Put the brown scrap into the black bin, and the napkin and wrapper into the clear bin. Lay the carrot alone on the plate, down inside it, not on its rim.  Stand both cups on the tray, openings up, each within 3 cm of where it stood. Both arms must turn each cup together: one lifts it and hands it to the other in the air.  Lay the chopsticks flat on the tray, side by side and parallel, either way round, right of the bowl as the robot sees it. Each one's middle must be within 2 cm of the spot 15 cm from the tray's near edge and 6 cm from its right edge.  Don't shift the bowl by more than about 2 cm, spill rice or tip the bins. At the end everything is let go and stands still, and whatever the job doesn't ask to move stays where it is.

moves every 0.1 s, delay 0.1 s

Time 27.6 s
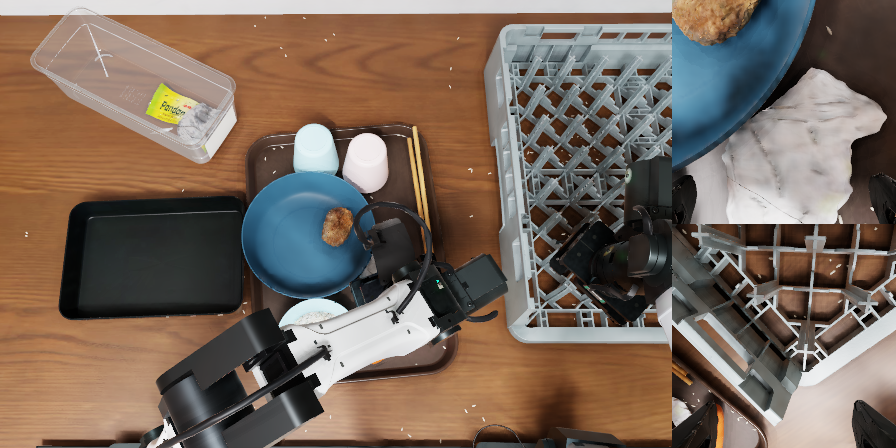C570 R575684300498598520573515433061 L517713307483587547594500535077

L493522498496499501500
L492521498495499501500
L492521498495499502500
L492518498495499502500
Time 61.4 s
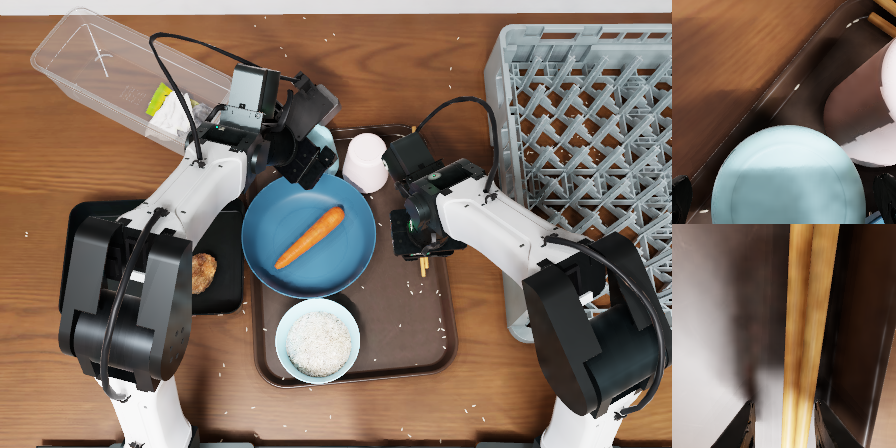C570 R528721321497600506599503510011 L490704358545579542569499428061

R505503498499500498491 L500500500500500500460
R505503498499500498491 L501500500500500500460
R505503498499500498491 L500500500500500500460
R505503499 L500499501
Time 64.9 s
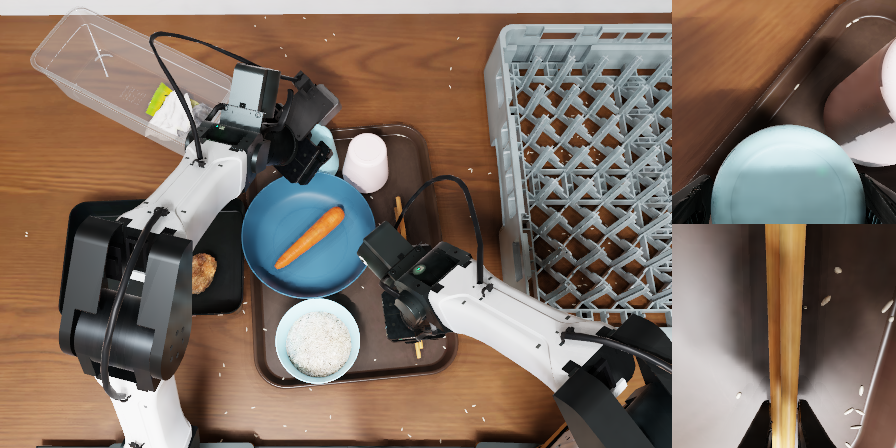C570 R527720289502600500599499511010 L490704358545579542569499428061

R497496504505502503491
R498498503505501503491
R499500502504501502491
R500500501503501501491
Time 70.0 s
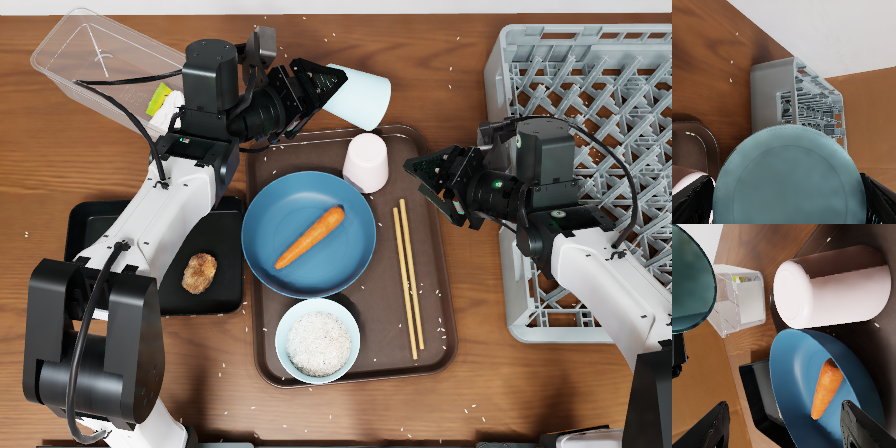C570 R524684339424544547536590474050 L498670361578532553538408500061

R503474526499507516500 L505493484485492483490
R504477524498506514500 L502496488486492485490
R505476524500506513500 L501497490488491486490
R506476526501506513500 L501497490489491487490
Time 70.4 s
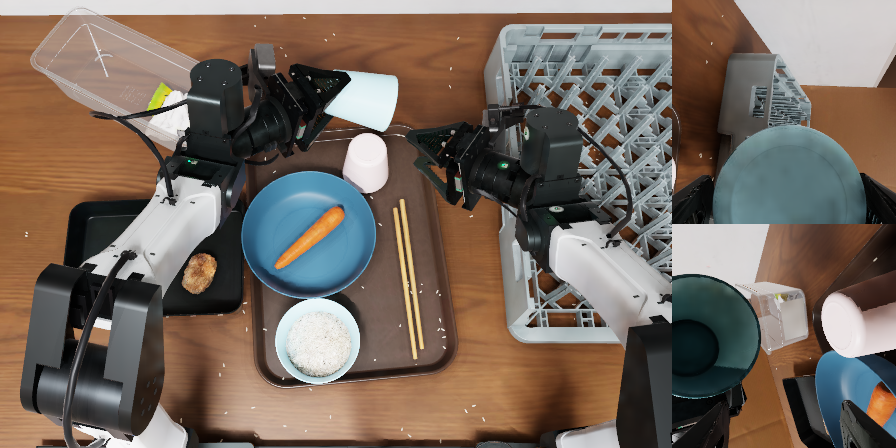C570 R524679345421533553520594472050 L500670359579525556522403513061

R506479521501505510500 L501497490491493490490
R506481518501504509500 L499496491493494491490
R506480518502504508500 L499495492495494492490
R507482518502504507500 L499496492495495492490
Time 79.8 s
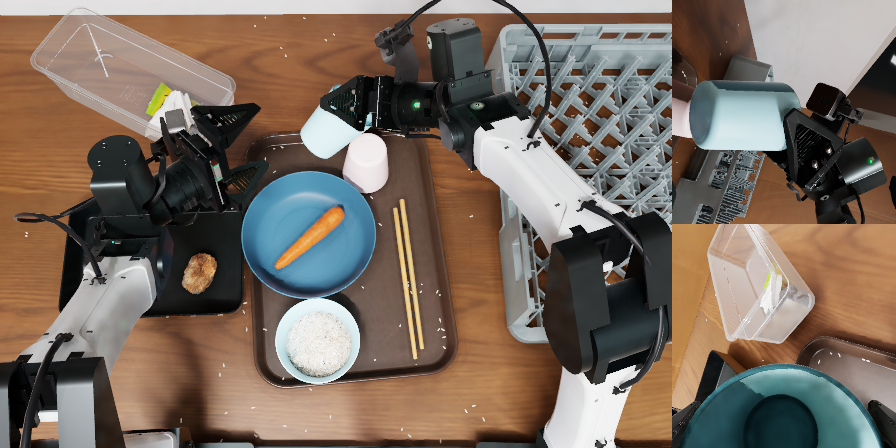C570 R497680360418549529557571540074 L473670342574518564499404529096

R490507501520483483490 L490502490
R491508502520483483490 L491503491
R491508502520483483490 L491503491
R491509502520483483490 L492503491
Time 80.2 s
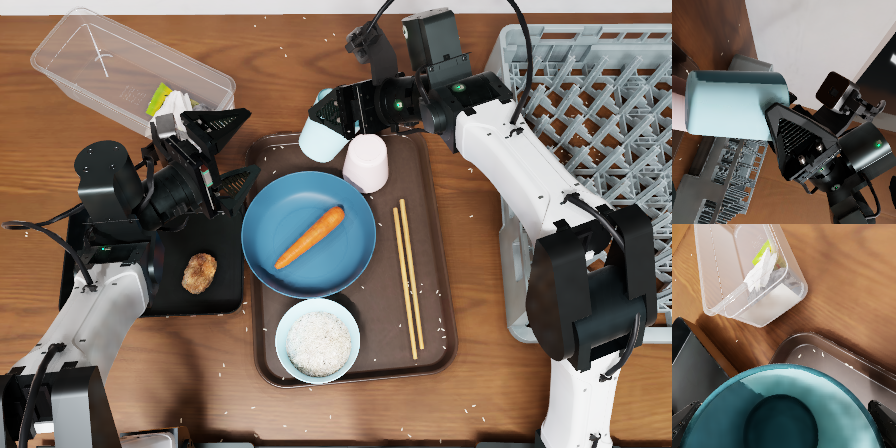C570 R494682360423559524560553560074 L471669341575518564499404528096

R492510502520483483490 L493503492
R492510502519483483490 L494503493
R493511502518483483490 L494503493
R493512503518483483490 L494503493
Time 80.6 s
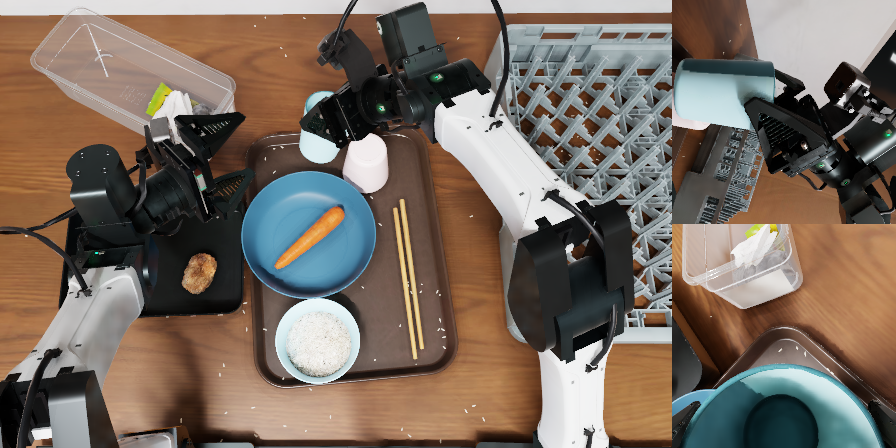C570 R490685359430568522556532577074 L469670340575518564499404528096

R494512502518483483490 L495503493
R494514502517484483490 L495503494
R494516501515485484490 L496503495
R493522501511489489490 L496503495
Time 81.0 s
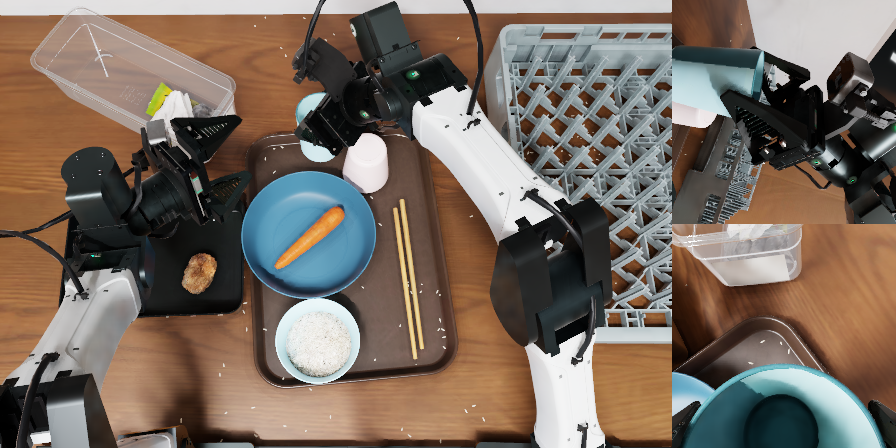C570 R487689360438575524546510588074 L468669339575518564499404528096

R493527501506493493490 L496502495
R494528501502496496490 L496503495
R498526497499498497490 L497503496
R500526495498498498490 L497503496
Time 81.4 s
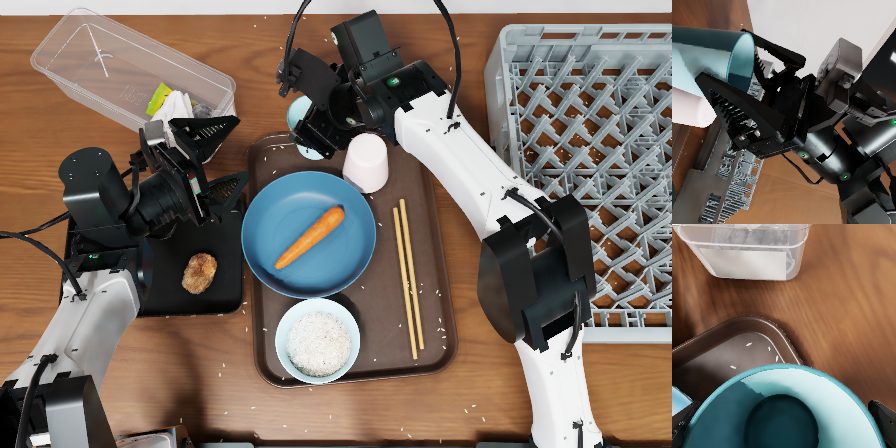C570 R485693361440576526542502591074 L468669339575518564499404528096

R501525495498499498490 L497503496
R502526494497499498490 L497503496
R502526493496498498490 L499502497
R502526492496498498490 L500501498
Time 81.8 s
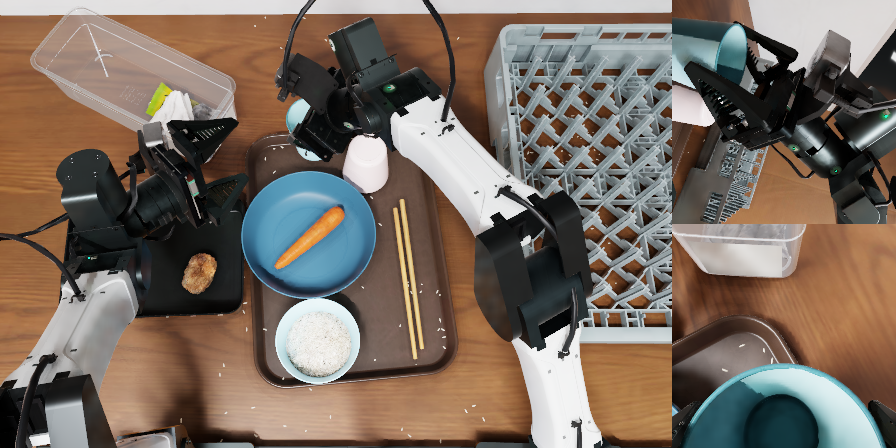C570 R484696362441576527542501591074 L467670338575518563499404528096

R501524493497498498490
R501524493497498498490
R501523492496498498490
R502521492496498498490
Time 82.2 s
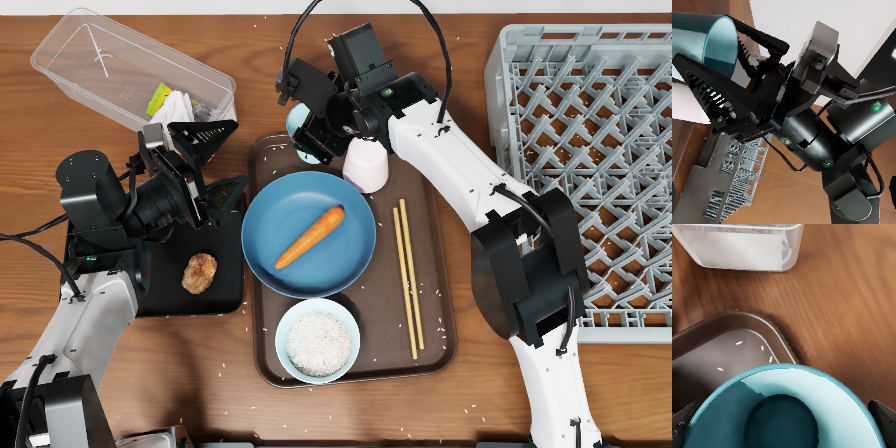C570 R484700362441576527542501591074 L467670338576518563499404528096

R502518492497499499490
R502516492497499499490
R502514491496499499490
R502512492497499499490
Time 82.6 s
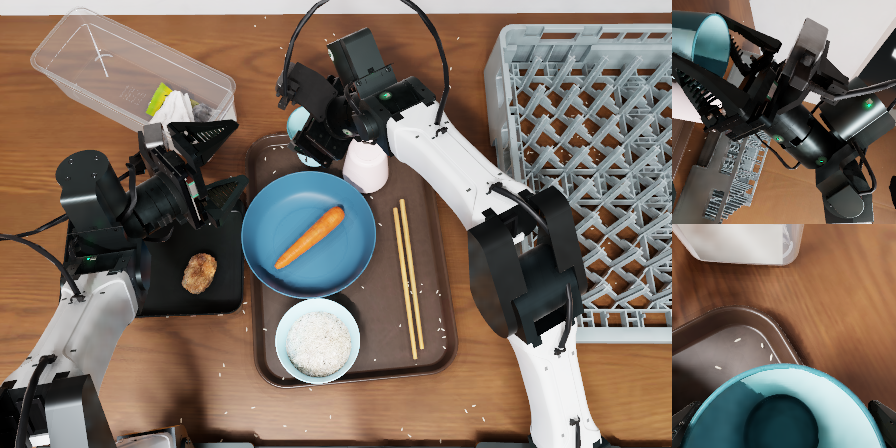C570 R484701362441576527542501591074 L467670338576518563499404528096

R502511492497499499490
R501509493497499499490
R500504496
R500502498
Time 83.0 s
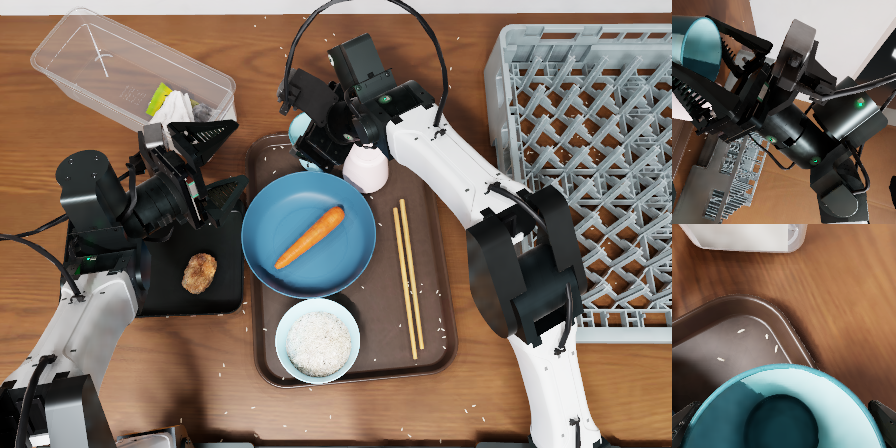C570 R485703361442577525542502591074 L467670338576518563499404528096

R500502498
R500502498
R500501498
hold
hold
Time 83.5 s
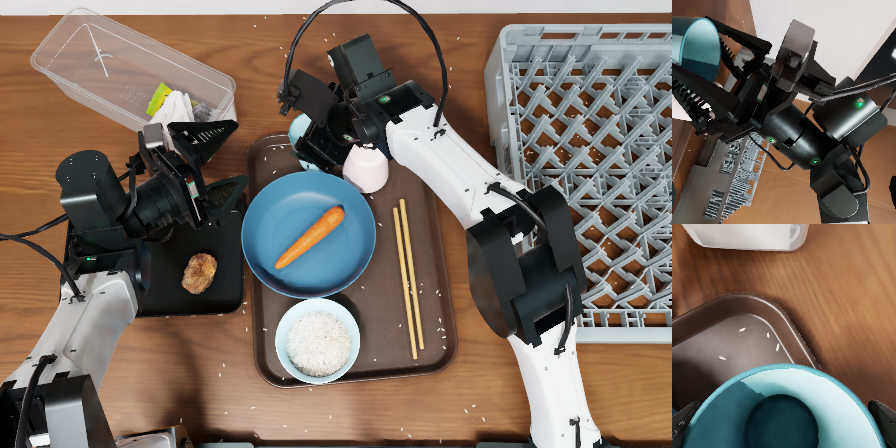C570 R485704360442578525542502591074 L467670338576518563499404528096

hold
hold
R500501500500499500517
R500501500500499500517
R500501500500500500514
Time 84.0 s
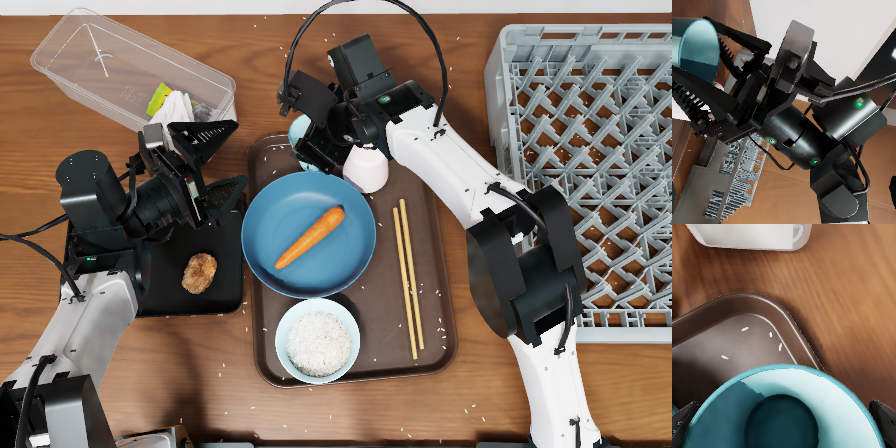C570 R485703360441577524541503591089 L467670337576518563499404528096

hold
hold
hold
R503490501500499500500
R506480502500498500500
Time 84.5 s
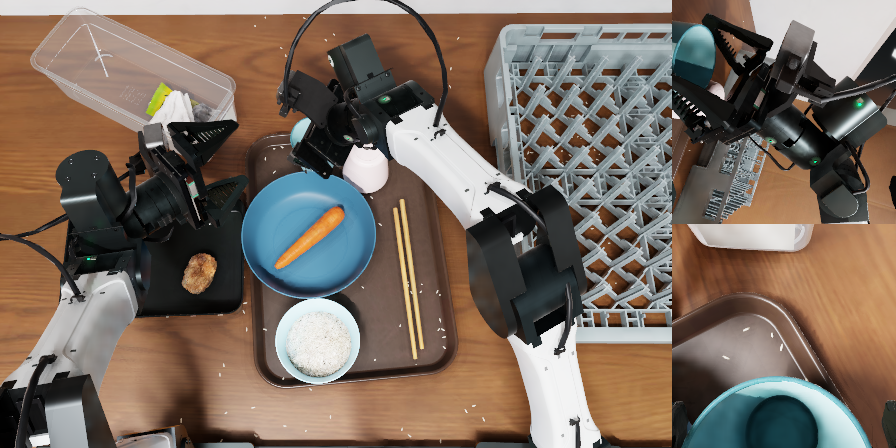C570 R485704359442578523541504591089 L467670337576518563499404528096

R517471501502496501500
R524462502505495503500
R529461501506496503500
R536457498507496504500
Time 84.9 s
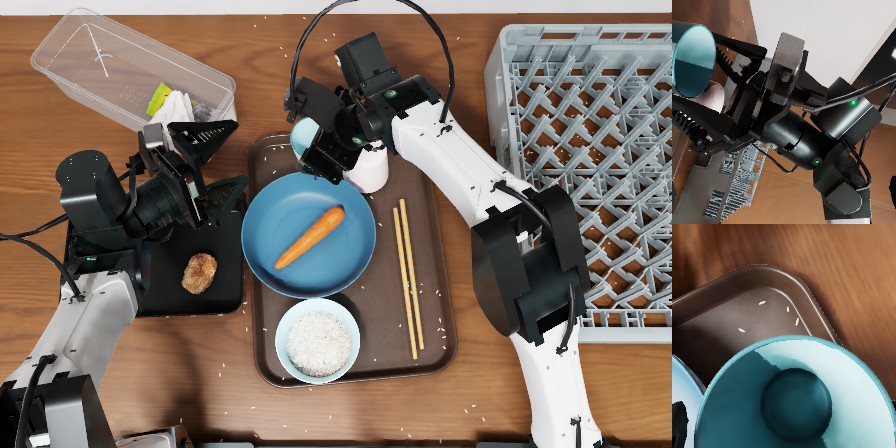C570 R491704356443581516537508593089 L467670337576518563499404528096

R538456495508495504500
R538460492507494504500
R528466495507495503500
R524471495506495503500
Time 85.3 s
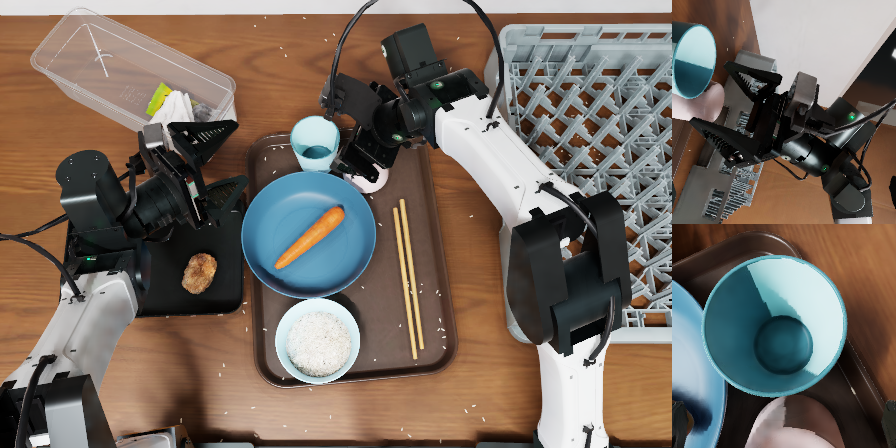C570 R503698354441579515534507594089 L467670337576518563499404528096

R521473494506495503500
R521473495506496503500
R519472497507497503500
R516472498507497503500
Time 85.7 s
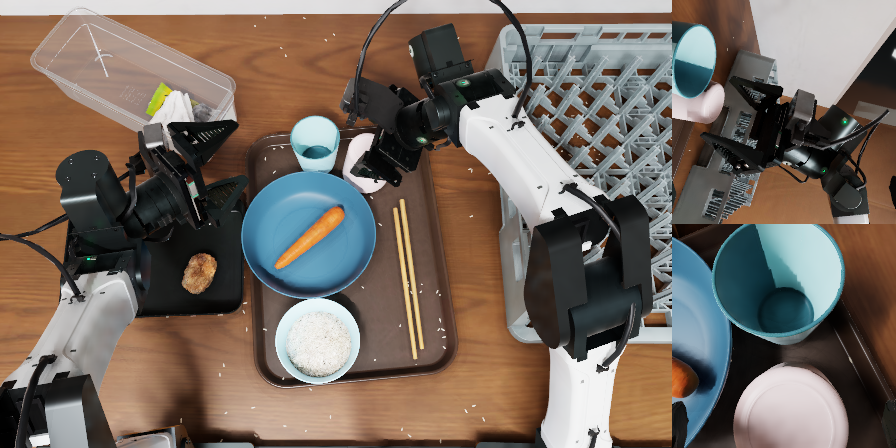C570 R509698352440579513530508595089 L467670337576518563499404528096

R513473498506498502500
R512474498506498502500
R512475499506499502500
R512474499506499502500
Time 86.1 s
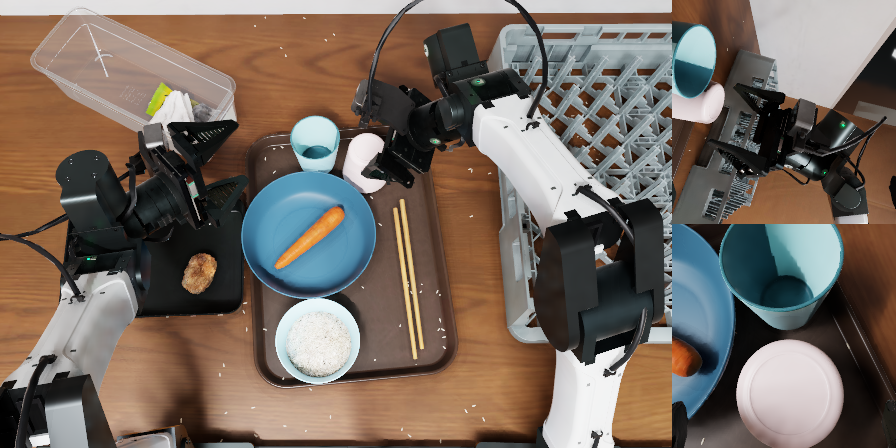C570 R512697351440579512528507596089 L467670337576518563499404528096

R512475499505499502500
R509475500505499502500
R506476501506499502500
R504475502506500503500
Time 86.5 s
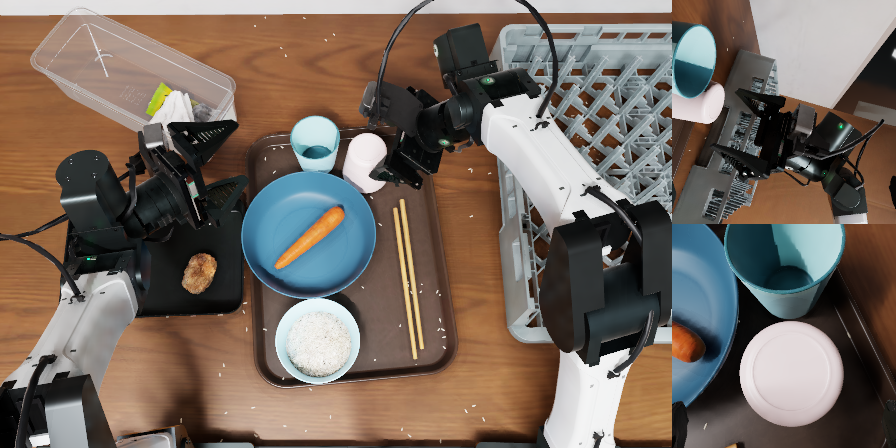C570 R514697350440579511527508596089 L467670337576518563499404528096

R504475502506500503500
R504476502506501502500
R504476503506501502500
R503479503505501502500
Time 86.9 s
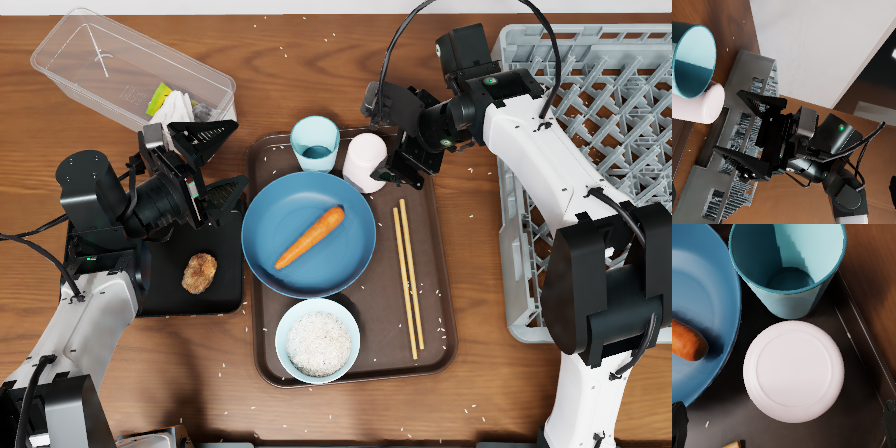C570 R514694350439578512527506596089 L467670338576518563499404528096

R502487503503500501500
R501496502
hold
hold
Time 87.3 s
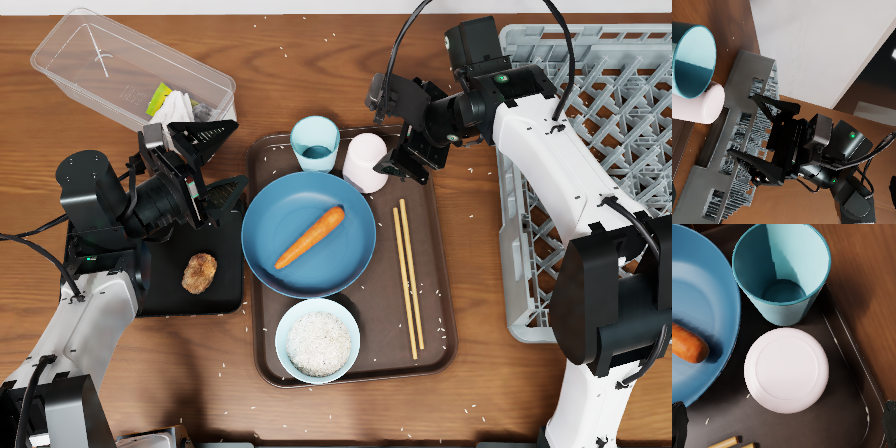C570 R515691350438577515527503596089 L467670338576518563499404528096

hold
R497506501500500500493
R495512500500500500493
R492520501
R491529497
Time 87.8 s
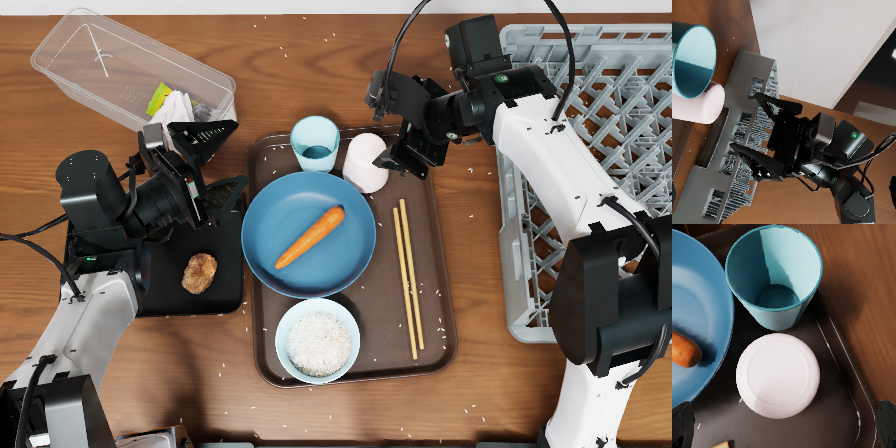C570 R514690352437576518527500596083 L467670338576518563499404528096

R491534496496501499500
R490537495494501499500
R490539493492501498500
R491538493492501498500
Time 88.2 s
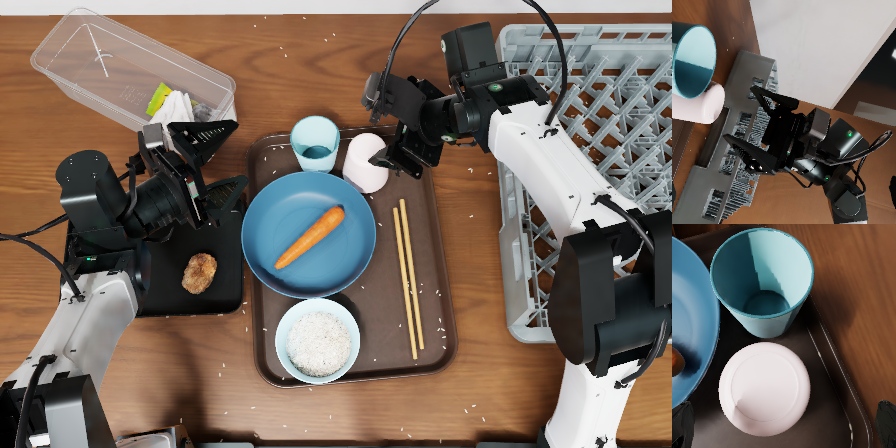C570 R512694354436574520527497596083 L467670338576518563499404528096

R492536493492501498500
R493534494493501497500
R493534494493501497500
R493534494493501497500
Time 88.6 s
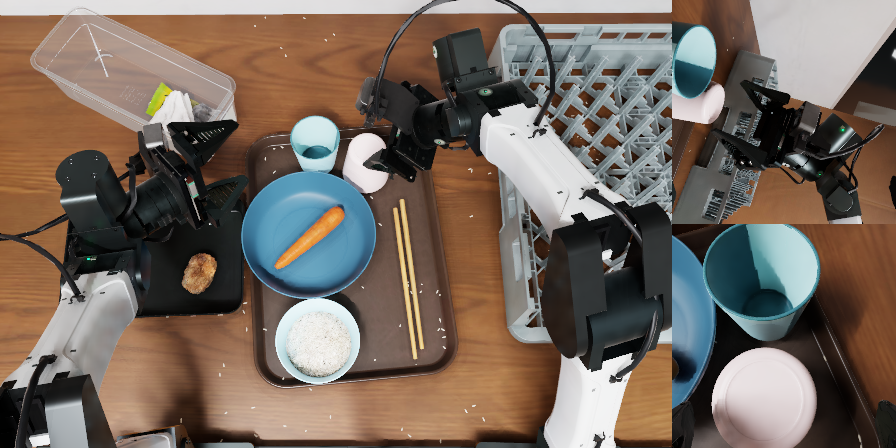C570 R510697354436574519527498596083 L467670338576518563499404528096

R494534494493501497500
R495531493493501497500
R496528493494501497500
R497526493494501497500
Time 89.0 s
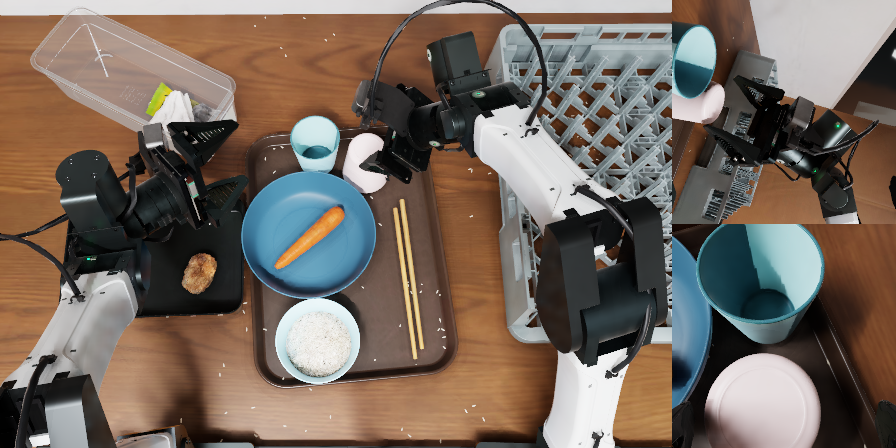C570 R510699355436574519527498596083 L467670338576518563499404528096

R498526492494501497500
R498526492493501497500
R498526492494501497500
R498522493495501497500
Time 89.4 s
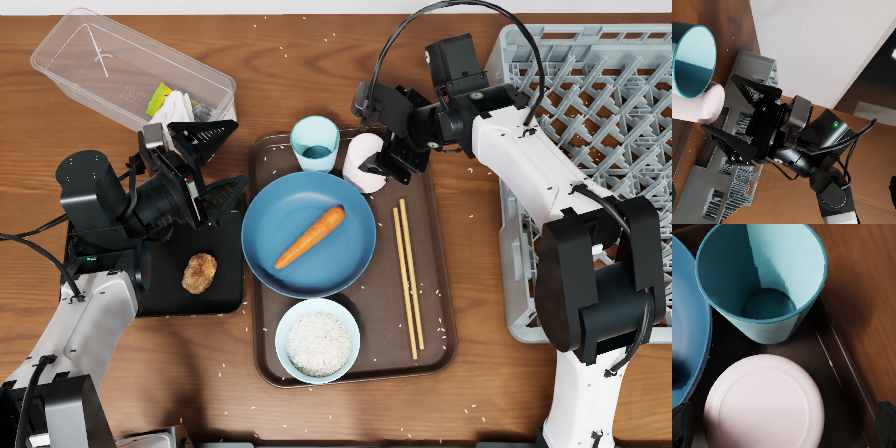C570 R509702354436575517527501596083 L467670338576518563499404528096

R500514496497501498500
R501505500
hold
hold
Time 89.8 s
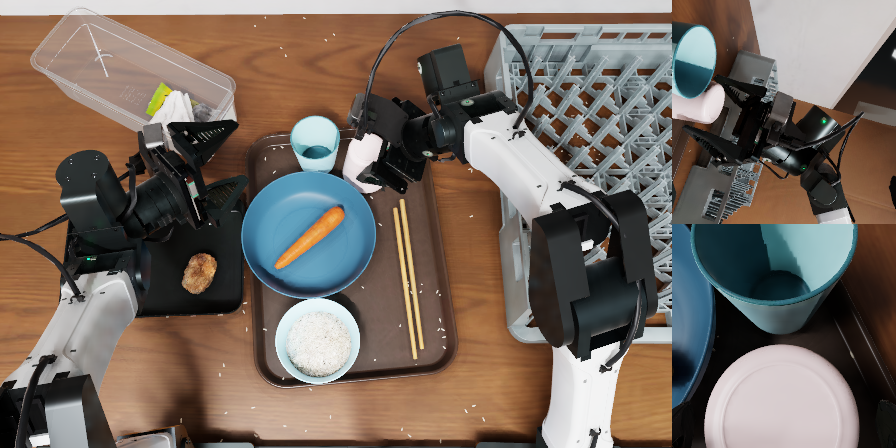C570 R509705352438577515527503596083 L467670338576518563499404528096

hold
R500500500500500500460
R500500500500500500460
R500500500500500500460
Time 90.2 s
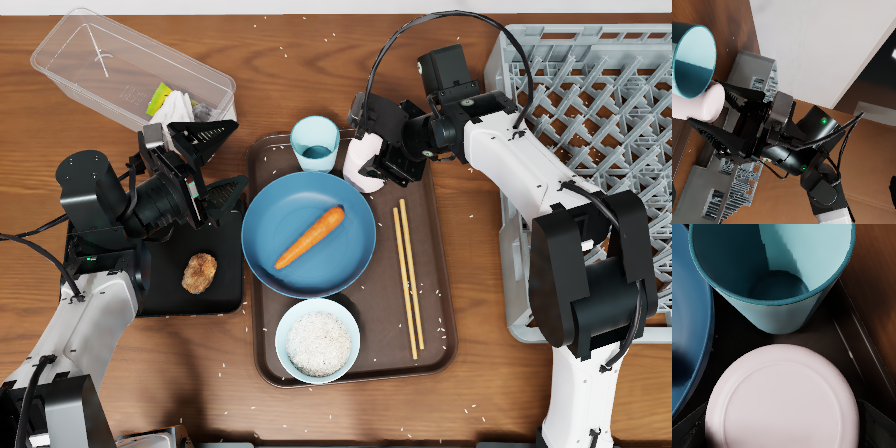C570 R509705353438577515527503596062 L467670338576518563499404528096

R500500500500500500460
R500500500500500500460
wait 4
R500488503 L501500501
R500475506 L502500502
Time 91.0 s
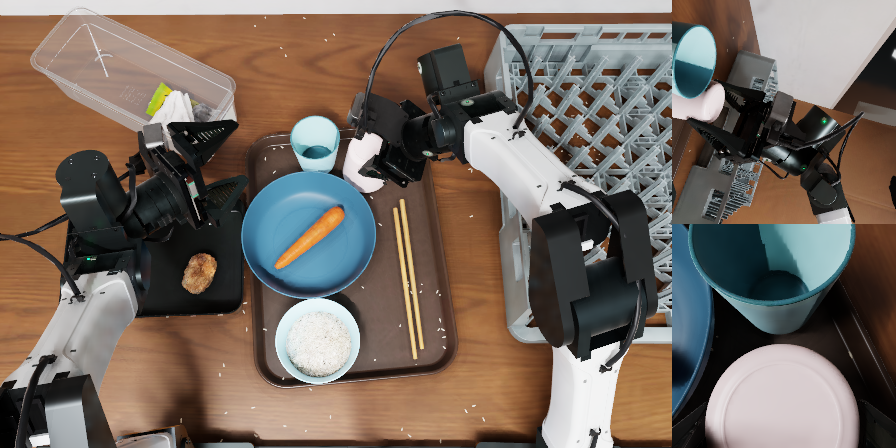C570 R509705352439578514528505596062 L467670338576518563499404528097

R501460507 L503500503
R501448510504500501490 L504500504
R502447509505500502490 L503500504
R502443507505501504490 L504499505
